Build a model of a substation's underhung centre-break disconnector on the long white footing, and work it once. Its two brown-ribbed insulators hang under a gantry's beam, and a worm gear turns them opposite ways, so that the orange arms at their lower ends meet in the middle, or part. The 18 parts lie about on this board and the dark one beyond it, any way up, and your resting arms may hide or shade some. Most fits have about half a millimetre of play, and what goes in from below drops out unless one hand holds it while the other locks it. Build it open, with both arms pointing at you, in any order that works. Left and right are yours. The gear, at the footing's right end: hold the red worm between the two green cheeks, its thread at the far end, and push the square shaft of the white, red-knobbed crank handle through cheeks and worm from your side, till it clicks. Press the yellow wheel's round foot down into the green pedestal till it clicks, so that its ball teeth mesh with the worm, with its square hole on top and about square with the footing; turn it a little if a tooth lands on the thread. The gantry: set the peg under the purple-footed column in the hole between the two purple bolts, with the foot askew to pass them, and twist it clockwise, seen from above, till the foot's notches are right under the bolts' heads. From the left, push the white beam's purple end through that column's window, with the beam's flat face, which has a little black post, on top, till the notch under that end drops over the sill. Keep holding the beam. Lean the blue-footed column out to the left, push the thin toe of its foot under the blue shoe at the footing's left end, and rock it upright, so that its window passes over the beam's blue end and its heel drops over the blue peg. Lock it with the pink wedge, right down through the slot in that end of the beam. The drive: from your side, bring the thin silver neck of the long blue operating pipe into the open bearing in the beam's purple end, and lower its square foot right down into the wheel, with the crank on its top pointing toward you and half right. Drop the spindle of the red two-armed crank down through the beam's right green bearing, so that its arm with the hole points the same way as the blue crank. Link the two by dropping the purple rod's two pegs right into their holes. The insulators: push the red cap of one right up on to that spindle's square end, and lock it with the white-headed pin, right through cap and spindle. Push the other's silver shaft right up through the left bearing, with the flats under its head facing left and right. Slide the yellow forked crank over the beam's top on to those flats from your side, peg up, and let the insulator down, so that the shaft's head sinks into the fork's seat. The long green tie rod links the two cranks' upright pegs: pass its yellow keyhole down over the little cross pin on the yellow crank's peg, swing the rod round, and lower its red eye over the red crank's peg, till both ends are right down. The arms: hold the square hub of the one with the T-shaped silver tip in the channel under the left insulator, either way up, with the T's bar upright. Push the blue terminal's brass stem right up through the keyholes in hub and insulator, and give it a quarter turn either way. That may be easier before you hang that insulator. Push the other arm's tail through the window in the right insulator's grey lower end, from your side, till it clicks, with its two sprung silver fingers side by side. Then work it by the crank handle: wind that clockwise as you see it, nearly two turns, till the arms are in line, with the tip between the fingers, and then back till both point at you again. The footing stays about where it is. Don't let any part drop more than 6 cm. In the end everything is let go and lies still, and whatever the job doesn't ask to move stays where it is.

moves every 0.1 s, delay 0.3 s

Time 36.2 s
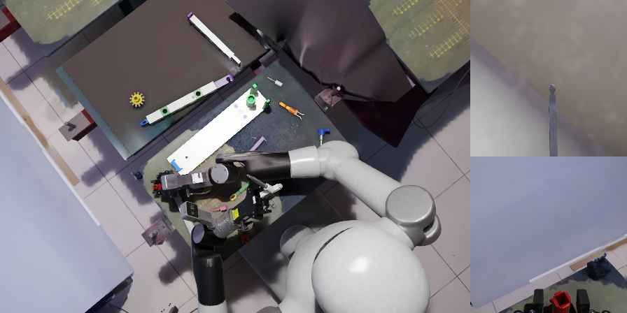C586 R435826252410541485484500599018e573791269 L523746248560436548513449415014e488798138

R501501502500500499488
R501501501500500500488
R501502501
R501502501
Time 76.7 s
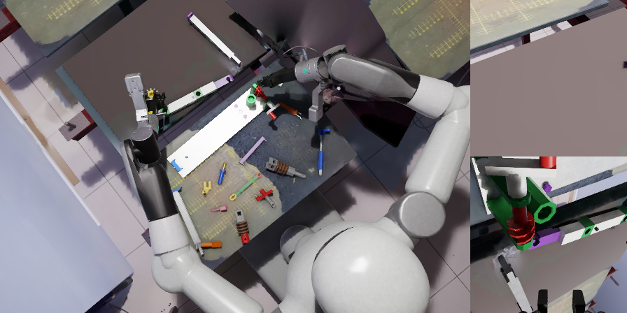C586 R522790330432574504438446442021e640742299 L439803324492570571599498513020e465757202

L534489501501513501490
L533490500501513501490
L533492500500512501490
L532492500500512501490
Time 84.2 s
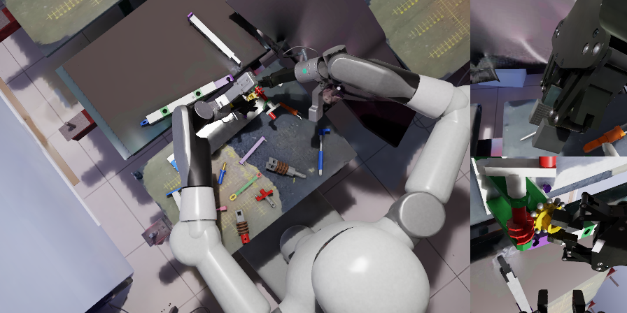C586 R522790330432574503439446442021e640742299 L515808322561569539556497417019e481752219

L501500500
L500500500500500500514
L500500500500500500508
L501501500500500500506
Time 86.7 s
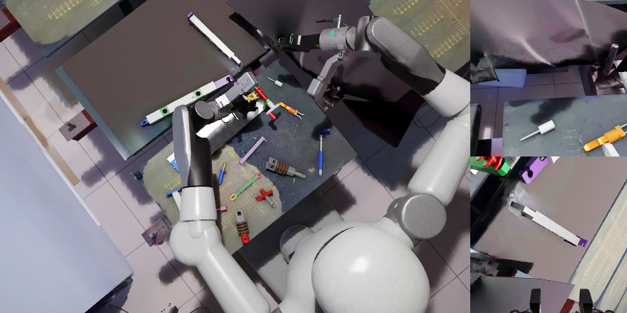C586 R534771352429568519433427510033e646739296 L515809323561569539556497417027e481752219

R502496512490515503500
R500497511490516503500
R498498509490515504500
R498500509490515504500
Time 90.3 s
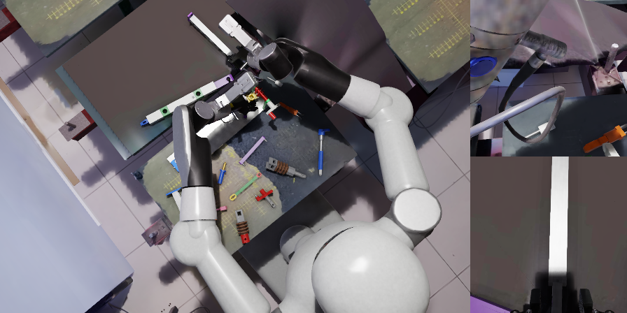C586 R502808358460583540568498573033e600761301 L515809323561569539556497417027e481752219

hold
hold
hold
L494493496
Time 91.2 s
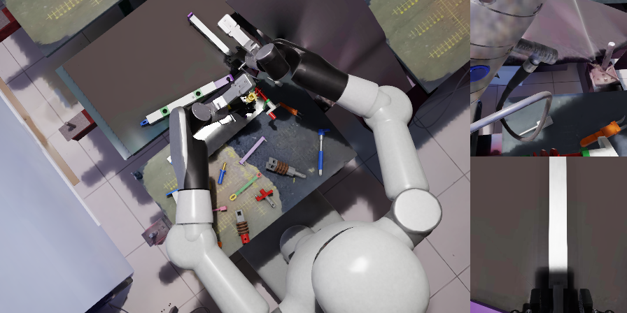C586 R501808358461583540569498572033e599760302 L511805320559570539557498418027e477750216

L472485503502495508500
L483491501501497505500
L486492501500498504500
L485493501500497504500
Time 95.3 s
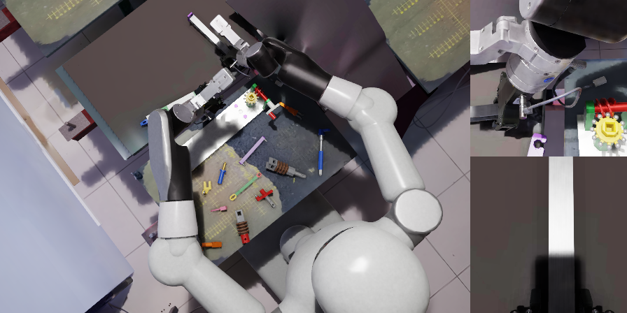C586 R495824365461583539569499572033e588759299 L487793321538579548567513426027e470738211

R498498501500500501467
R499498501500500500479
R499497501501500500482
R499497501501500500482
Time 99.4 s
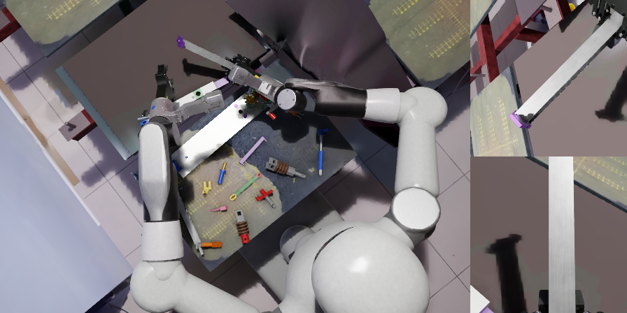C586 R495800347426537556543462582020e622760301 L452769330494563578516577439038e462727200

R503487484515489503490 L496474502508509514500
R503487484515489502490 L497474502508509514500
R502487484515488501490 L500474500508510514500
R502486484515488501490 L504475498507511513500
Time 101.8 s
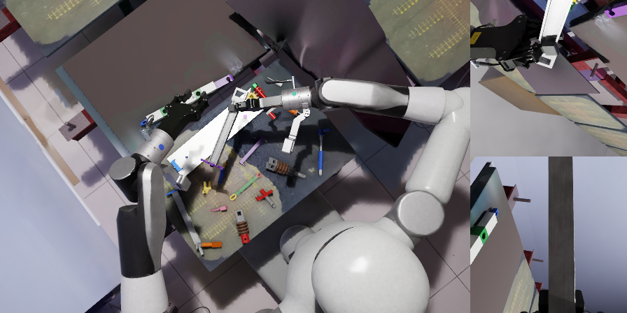C586 R499770305403523489478403489020e640745298 L479728304546546576414545525038e457710177

R500485491510495498490 L508493475496507506500
R501488490511495496490 L508495469494508507500
R500485488511495496490 L509491468495509507500
R499485488511496496490e496498502 L508490469495507506500e509479486
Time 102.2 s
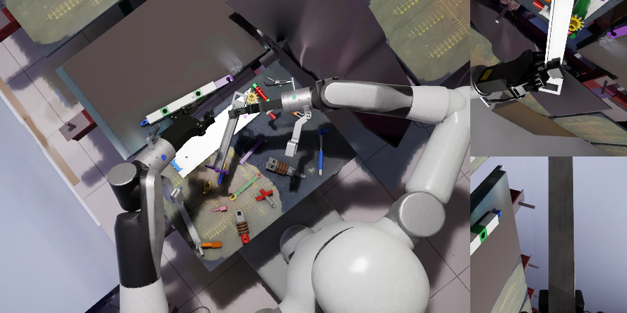C586 R499767301406532487473407474020e640742298 L483728293551555566414539533038e458706174

R499486488511496496490e495498502 L509489468494505505500e512476484
R500488487510495496490 L508488466493504506500
R500491492507497498490 L506492479496503504500
R499489492507497498490 L509492481496502503500
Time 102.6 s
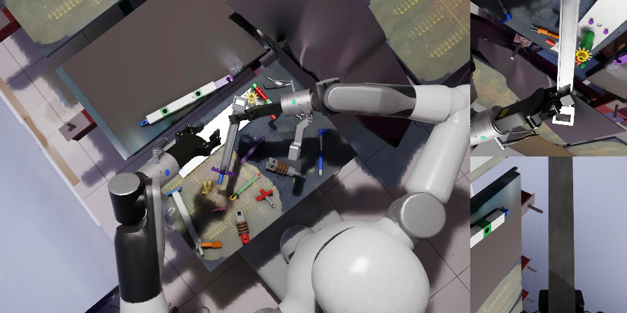C586 R500763297410541487468415459020e639741299 L487724280552565555415536539038e461701170

R500490490510497495490 L514492474494501503500e515479485
R499486488511496495490 L518487470494501503500e519475481
R499488491507497498490 L510491481496501503500
R500487489510497497490 L504497494
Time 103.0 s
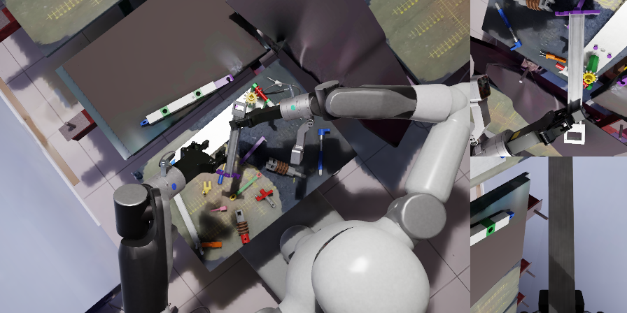C586 R500761293413549488464423448020e637739300 L492721270551571548415535539038e464695165

R501486486515496493490
R500480481517495492490 Le511488497
R500480481516495492490 Le513486497
R499481480517495492490
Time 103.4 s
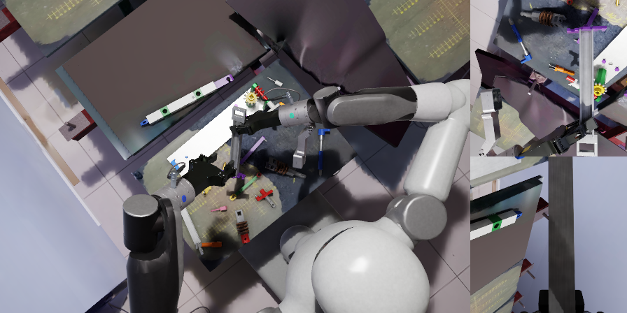C586 R501758289419558493460435435020e632734301 L494718265550574545414534538038e469689162

R499481481517496492490
R500482481516496493490
R500484485514497494490
R500488488511498495490
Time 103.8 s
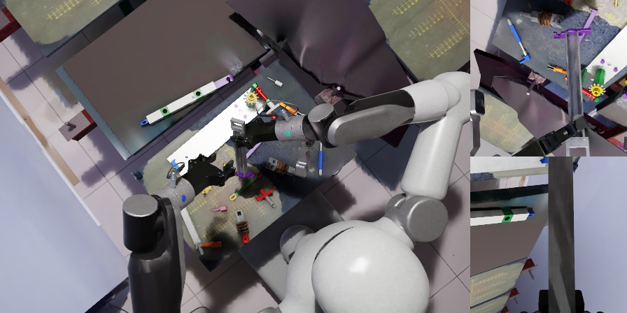C586 R502753283428569503456458421020e624726302 L494719265549574545414534538038e471686161

R499492493506499497490
R499493495505499498490 Le504496499
R500493495506499497490 Le504496499
R499493493506499497490e495476491
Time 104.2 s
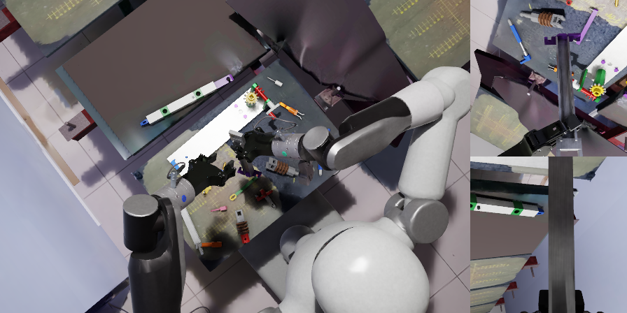C586 R502749278433573512456473414020e617718301 L494719265550574545414534538038e472686161

R499493494506499497490e497473489
R500491496507500498490
R500492496506500498490
R500495497503500499490
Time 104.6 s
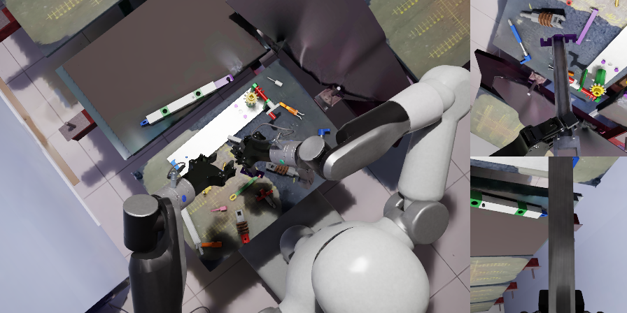C586 R502748275437576516456482412020e614713299 L494719265550574545414534538038e472685161

R499497499e502490495
R499498500e503492496
R500497501
R500497500
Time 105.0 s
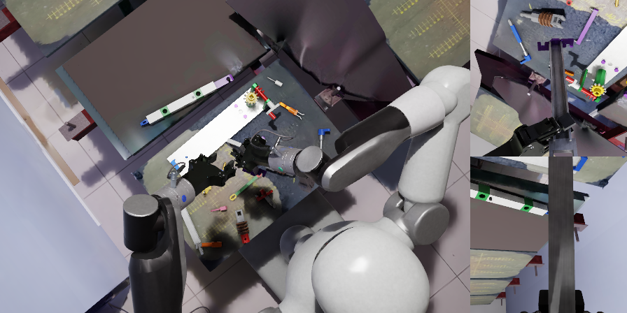C586 R503746274438576520456487411020e613708297 L494719265550574545414534538038e472685161

R500498500
R499498500
R499498501
R500498501
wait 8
L491504488
L482508477
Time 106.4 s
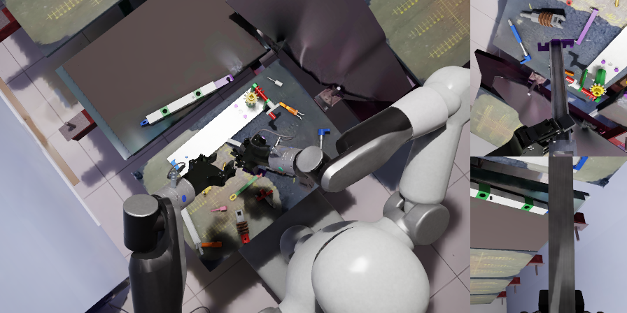C586 R503746274438576520455487411020e613706296 L494719265550574545414534538038e472686159

L478507476
L491518485
L501530492e485519486
L505534493e485520489
L510532499
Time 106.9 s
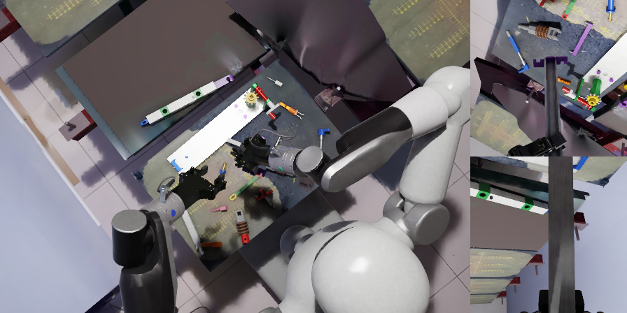C586 R503746275438576520455487411020e613706296 L488723257549574545414534538038e469690154

L515531504
L516532505
L516532507
L517532508
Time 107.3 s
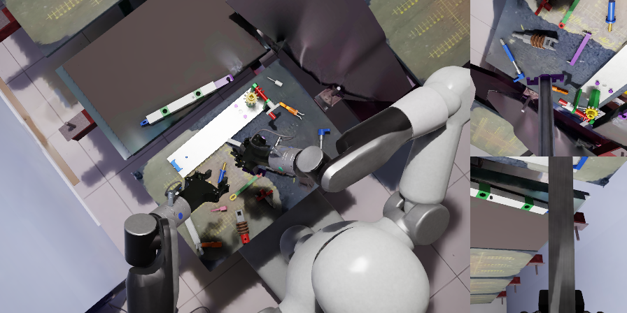C586 R503746275438576520455487411020e613706296 L492736257549574545414534538038e465695151

L518531508
L519530510e493507514
L518527510e493507515
L517522509
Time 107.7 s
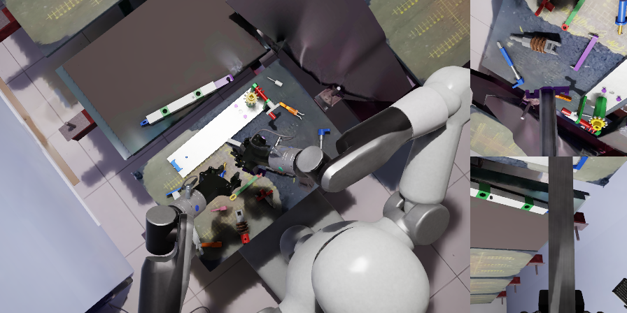C586 R503746275438576520455487411020e613706296 L499748261550574546414534538038e464696154

L513518507
L507511503
L505509503
L505509505
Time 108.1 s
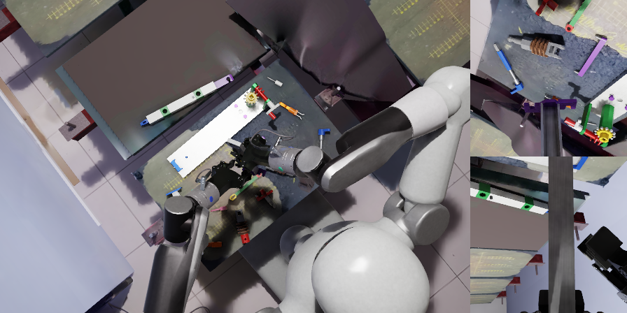C586 R503746275438576520455487411020e613706296 L506757265550574545414534538038e462697158

L506510504
L504506502
L503505502
L503506503e496506505
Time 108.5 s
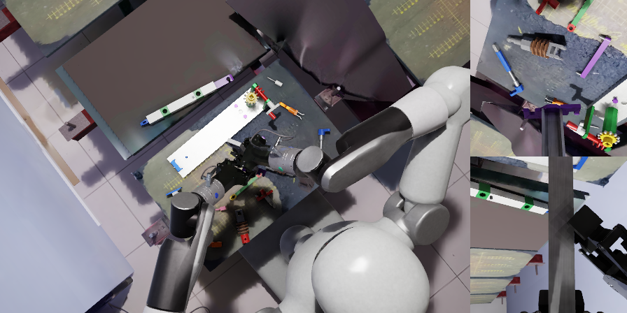C586 R503746275438576520455487411020e613706296 L508760266550574545414534538038e462698161

L504507503e496506506
L504506503
L503505503
L502503502
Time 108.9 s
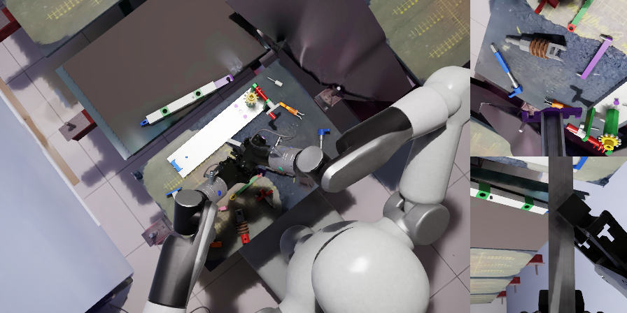C586 R503746275438576520455487411020e613706296 L509763267550574545414534538038e462698163

L501502501
L501501500500500500462
L500501500500500500462
L500500500500500500475
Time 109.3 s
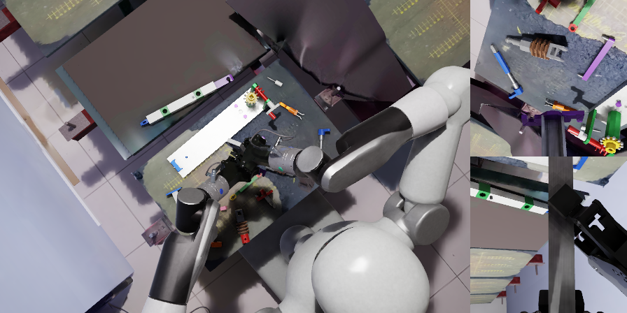C586 R503746275438576520455487411020e613706296 L510764268550574545414534538038e461699164

L501500500500500500477
L501500500500500500477
L501500500500500500477
hold
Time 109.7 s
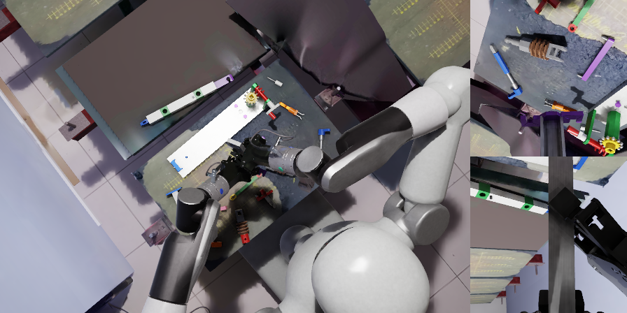C586 R503746274438576520455488411020e613706296 L510764268549575545414534538024e461699164

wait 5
R500500500500500500514
R500500500500500500510
R500500500500500500508
hold
hold
hold
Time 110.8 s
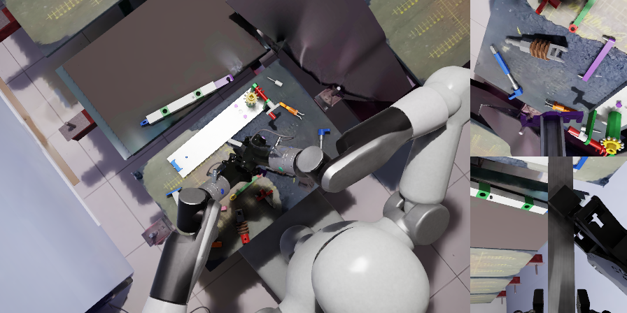C586 R503746275438576520455487411029e614706296 L510764268549575545414534538024e461699164

R507491497
R515482495
R523485496497502500500
R528494499494504500500e531493491
R525510507491507500500e533499493
R522520515490510500500
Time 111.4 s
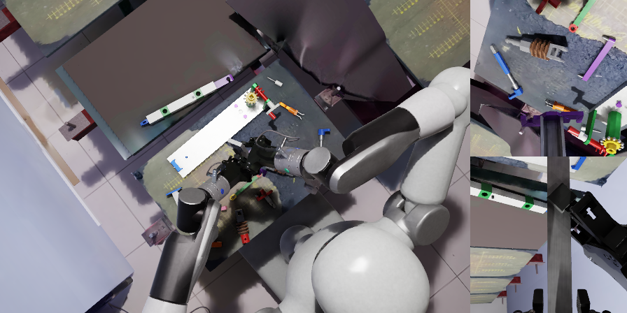C586 R508741273439577519454486412029e618705295 L510764268549575545414534538024e461699164

R518523514490508499500
R515525515490507499500
R513529518489508499500
R513530519489508499500e519516501
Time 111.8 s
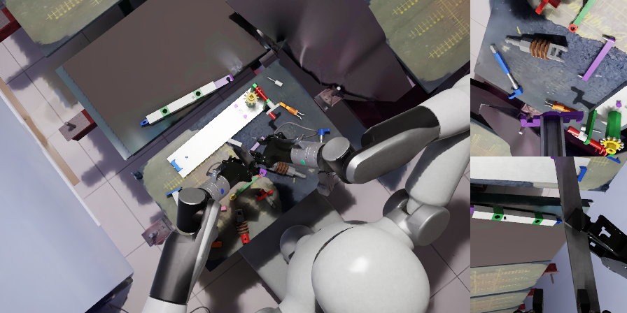C586 R517746277440579516445474420029e629708294 L510764268549575545414534538024e461699164

R511530520489508499500e517515500
R510529523490508499500
R509530523489508499500
R507521515493505499500
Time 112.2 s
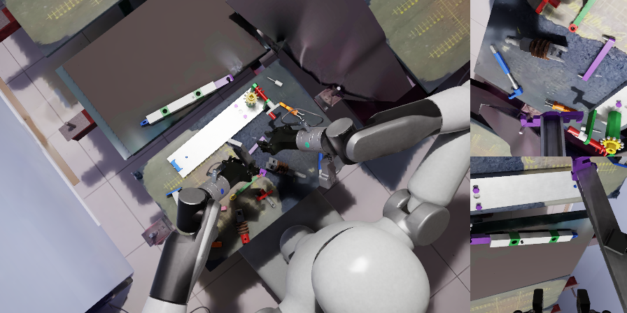C586 R521757284442581510437463431029e636715295 L510764268549575545414534538024e461699164

R505521516493505499500
R504525520492506499500
R505530525490507499500
R504522516493504499500
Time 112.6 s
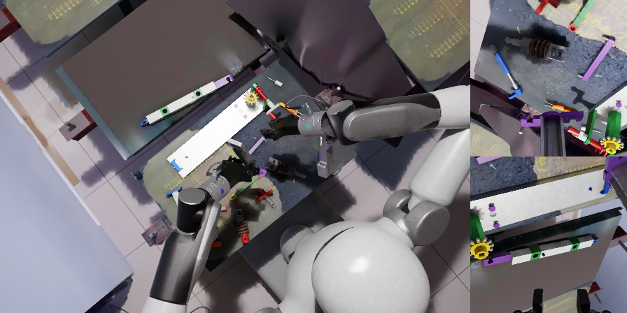C586 R523766292442582506432456441029e640720295 L510764268549575545414534538024e461699164

R503522517494505499500
R501525521492505499500
R503530526491506498500
R502521517494505499500
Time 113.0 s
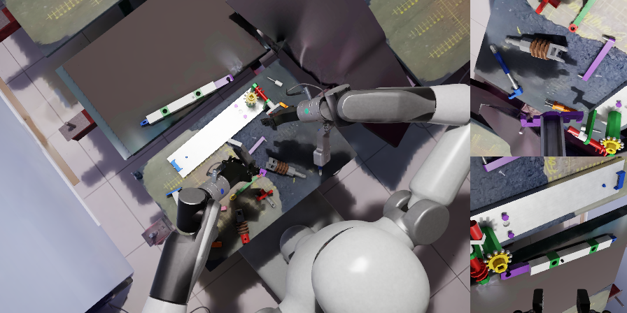C586 R524774300443582502428451451029e641724296 L510764268549575545414534538024e461699164

R500521516494504499500
R499524522493505499500
R500528525493505498500
R500521516495503499500
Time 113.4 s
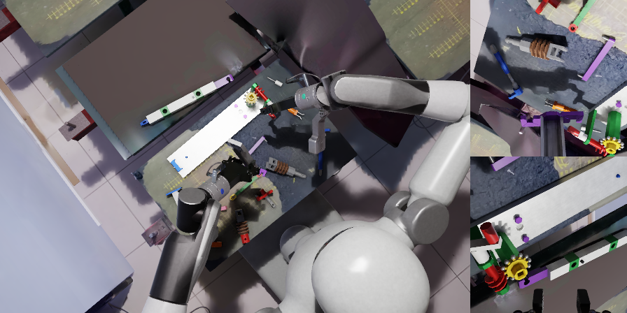C586 R524782309443582498425447461029e640726297 L510764268549575545414534538024e461699164

R499518513496503499500e493509504
R498517512496502499500
R498516511496502499500
R498513509497502499500
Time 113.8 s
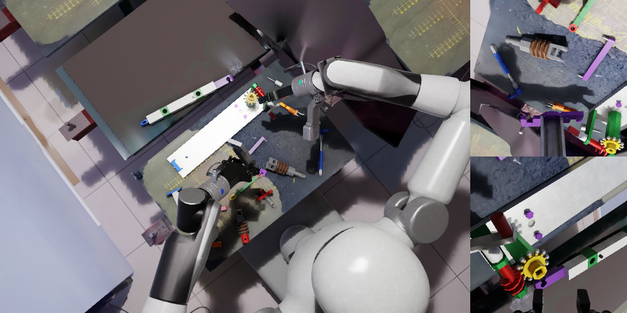C586 R524790317443582495422445470029e637728299 L510764268549575545414534538024e461699164

R499511507
R499509505498501499500
R499508504
R499508503498501500500
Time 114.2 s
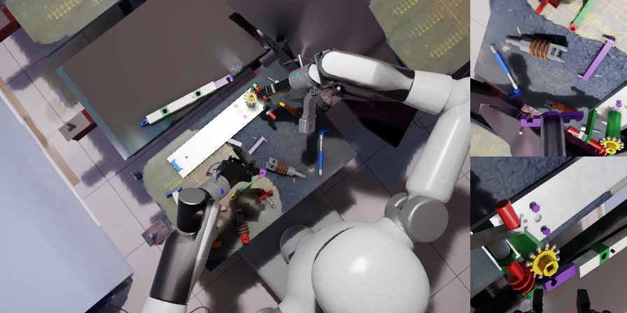C586 R523795322443582494421444474029e634730300 L510764268549575545414534538024e461699164

R500508504
R500508504498500499500
R500506502
R500504499
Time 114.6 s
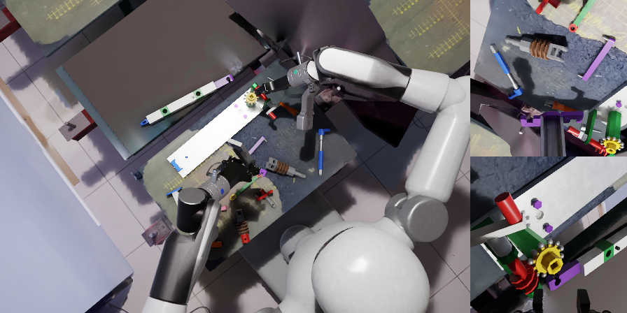C586 R522797324443582493421443477029e633731301 L510764268549575545414534538024e461699164

R500503498
R500503498
R501503498
R501503499
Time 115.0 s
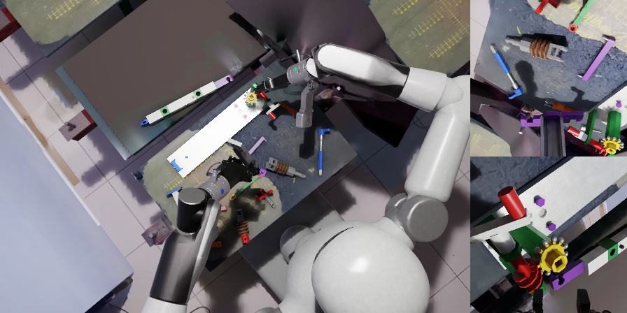C586 R522798325444582492421444477029e632731301 L510764268549575545414534538024e461699164

R501502499
R501502498
R501502498
R501502498
R501502498
R501502498
R500502499
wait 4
L499510511501498502490
L498520523503495504490
L499524524503495504490
L500525523502495504490
L499525525502495505490
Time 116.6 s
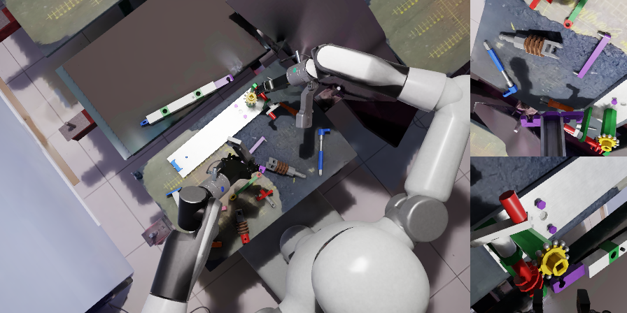C586 R522798324444582492421444477029e632731301 L509767273545575549412530536024e462699167

L500524524503495505490
L500524524503495504490e500510524
L500526524502495504490e500512526
L501524524503495504490
